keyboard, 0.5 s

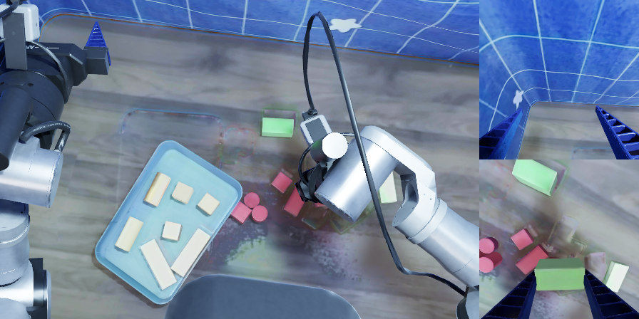R 156 1062 183, -6 98 19, 92 -2 39, 60. L -260 803 366, 4 47 88, 100 1 -5, 103. Camera 1135, 0 98 20, 100 0 0

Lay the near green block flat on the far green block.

R> a56 r25 w78 k1 e18 j1 x14
